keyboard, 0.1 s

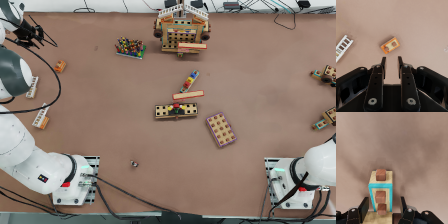R 922 1014 528, -43 87 26, -52 0 -86, 56. L -643 834 639, 0 100 8, 77 -5 63, 23. Camera 1044, -1 95 33, 100 1 0

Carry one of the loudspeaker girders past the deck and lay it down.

R> x1
